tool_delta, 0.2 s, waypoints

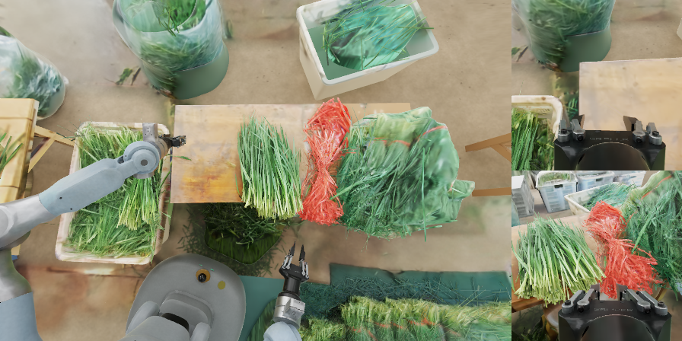R 150 836 -133, 28 61 74, 93 0 -36, 26. L -322 919 290, 3 87 50, 100 0 -7, 64. Camera 1495, 0 99 16, 100 0 0

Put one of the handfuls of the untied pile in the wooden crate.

R500500500500500500499 L461651481491504499501
